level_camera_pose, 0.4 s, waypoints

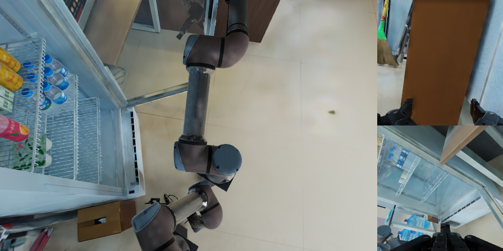R -48 827 802, -58 42 -70, -7 83 56, 0. L -292 1487 -65, -98 19 -9, -12 -16 98, 88. Camera 1630, 0 94 35, 100 0 0
R488707451442542430493583556000 L427872234402519491488484598088

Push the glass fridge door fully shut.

R495686421434529431460564566000
